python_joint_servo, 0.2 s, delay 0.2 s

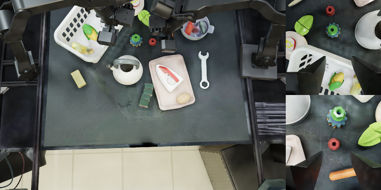R joints -8 108 73 -33 -2 -17, 117 -63 76, 8 37 -92, 100 0 9, 48. L joints 8 107 101 -72 -1 33, 117 96 154, 7 -18 -98, -96 26 -12, 44. Camera -314 19 961, 20 -1 -98, -5 -100 0
right.servo_j([-0.143, 1.886, 1.279, -0.576, -0.030, -0.297])
right.gripper.move(0.048)
left.servo_j([0.141, 1.873, 1.758, -1.260, -0.017, 0.567])
left.gripper.move(0.044)

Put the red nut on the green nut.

right.servo_j([-0.138, 2.128, 1.614, -0.870, -0.042, -0.222])
left.servo_j([0.177, 1.313, 1.174, -0.950, -0.012, 0.566])
